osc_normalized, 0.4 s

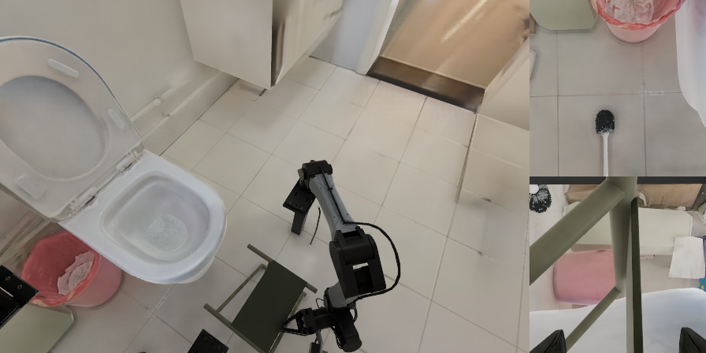R -136 82 230, 72 69 -2, 0 2 100, 52. L 273 355 681, 46 1 -89, -1 -100 -2, 98. Camera -123 174 1166, 29 -47 -84, -85 -52 0

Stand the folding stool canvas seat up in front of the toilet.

[-0.197, -0.078, -0.014, -0.015, 0.010, 0.144, -0.06, 0.000, 0.000, 0.000, 0.000, 0.000, 0.000, -1.00]
